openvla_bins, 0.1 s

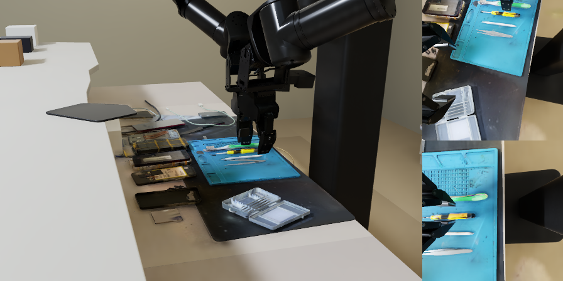R 93 -4 1334, 1 96 30, 21 29 -93, 23. L 96 8 1072, -8 88 46, 44 45 -78, 79. Camera 468, 0 -95 -32

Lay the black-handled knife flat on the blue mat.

121 120 139 120 149 130 56 128 128 128 128 128 128 190
